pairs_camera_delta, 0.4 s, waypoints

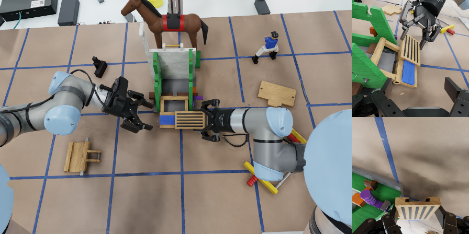R 73 11 816, -66 0 76, 0 100 1, 64. L -80 2 784, 84 31 45, 1 81 -59, 87. Camera 791, -5 -40 -91

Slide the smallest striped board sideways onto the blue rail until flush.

R: position x=-10 y=+0 z=+1 rotation rx=+0.5 ry=-0.6 rz=-0.3 grip=-39 | L: position x=-1 y=+0 z=+0 rotation rx=+0.3 ry=-0.1 rz=+0.0 grip=+1
